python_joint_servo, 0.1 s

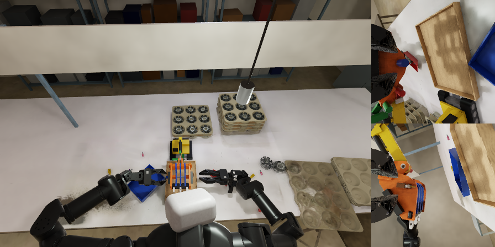R joints -11 -50 25 -98 124 -7 -63, 398 -97 205, 8 100 1, -95 8 30, 31. L joints 100 98 89 -129 -144 -11 34, 394 120 221, 24 -73 -64, 93 -3 37, 36. Camera -57 16 1258, 64 -3 -77, -5 -100 0
right.servo_j([-0.193, -0.874, 0.437, -1.703, 2.168, -0.124, -1.091])
right.gripper.move(0.031)
left.servo_j([1.748, 1.704, 1.549, -2.257, -2.514, -0.196, 0.586])
left.gripper.move(0.036)

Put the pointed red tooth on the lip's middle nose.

right.servo_j([-0.255, -1.103, 0.464, -1.909, 2.241, -0.202, -0.972])
